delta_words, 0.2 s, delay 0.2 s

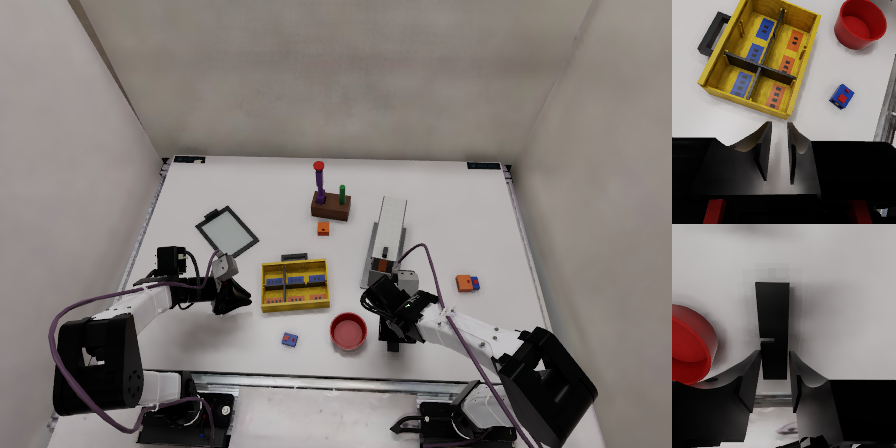R 132 928 307, 3 93 37, 100 0 -8, 27. L -226 890 391, 85 44 29, 38 -14 -91, 18. Camera 968, -1 83 56, 100 1 0

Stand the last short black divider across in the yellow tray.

R left 36 up 62 away 12 tipaway 6 ccw 25 tipleft 4 close 27 L right 50 up 36 near 20 tipnear 28 ccw 7 tipleft 15 open 5
